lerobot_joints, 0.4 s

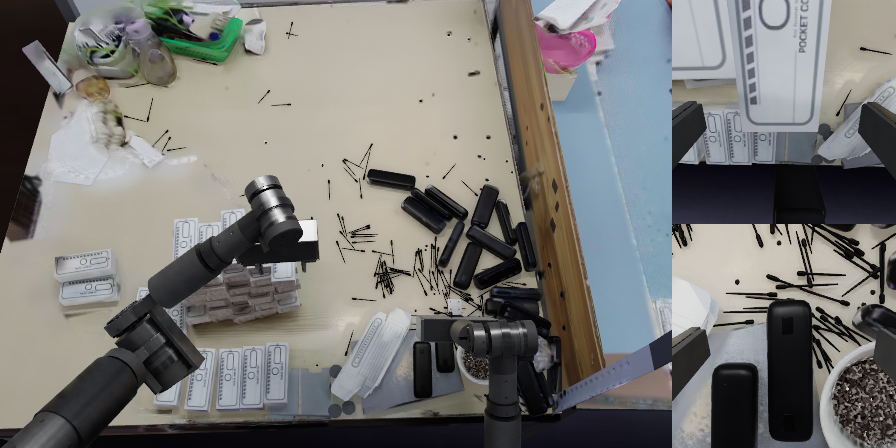R joints 111 -93 -93 -110 -4 107 5, 424 -267 112, 39 -2 -92, -5 -100 0, 80. L joints -141 -108 143 -77 -35 118 -69, 498 73 256, 0 0 -100, 5 -100 0, 77. Camera 25 -41 1354, 46 1 -89, -2 -100 -1
{"right_j1.pos": 110.5, "right_j2.pos": -92.8, "right_j3.pos": -93.4, "right_j4.pos": -109.5, "right_j5.pos": -4.2, "right_j6.pos": 107.0, "right_j7.pos": 4.5, "right_grip.pos": 100, "left_j1.pos": -141.2, "left_j2.pos": -107.6, "left_j3.pos": 143.0, "left_j4.pos": -77.2, "left_j5.pos": -35.0, "left_j6.pos": 118.1, "left_j7.pos": -69.2, "left_grip.pos": 96}

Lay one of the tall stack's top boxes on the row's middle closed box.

{"right_j1.pos": 110.5, "right_j2.pos": -92.8, "right_j3.pos": -93.4, "right_j4.pos": -109.5, "right_j5.pos": -4.2, "right_j6.pos": 107.0, "right_j7.pos": 4.5, "right_grip.pos": 100, "left_j1.pos": -140.6, "left_j2.pos": -104.5, "left_j3.pos": 147.5, "left_j4.pos": -77.6, "left_j5.pos": -38.0, "left_j6.pos": 113.8, "left_j7.pos": -71.1, "left_grip.pos": 89}
